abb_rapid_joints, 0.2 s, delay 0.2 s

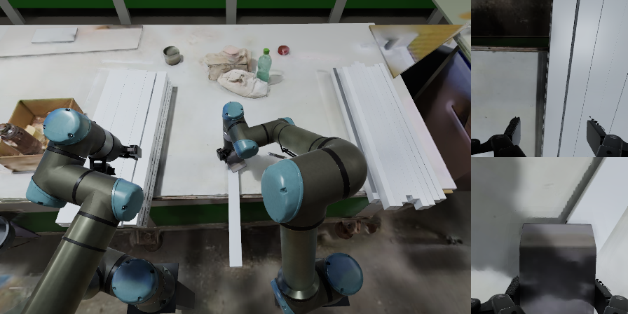R joints 108 -65 105 -131 -90 -11, 511 7 41, 0 0 -100, -49 87 0, 71. L joints 70 -129 121 -101 -83 -19, 339 350 342, 34 0 -94, 0 100 0, 70. Camera -103 35 1059, 52 -3 -86, -4 -100 2
T_ROB_R: MoveAbsJ [108.4,-65.0,104.8,-130.7,-90.4,-10.7], vmax, fine, tool0;
T_ROB_R: g_MoveTo 70.6;
T_ROB_L: MoveAbsJ [69.6,-129.3,120.8,-101.0,-83.4,-18.6], vmax, fine, tool0;
T_ROB_L: g_MoveTo 69.8;

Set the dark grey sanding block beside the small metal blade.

T_ROB_R: MoveAbsJ [108.4,-64.7,104.6,-130.3,-90.4,-10.7], vmax, fine, tool0;
T_ROB_R: g_MoveTo 25.6;
T_ROB_L: g_MoveTo 69.7;
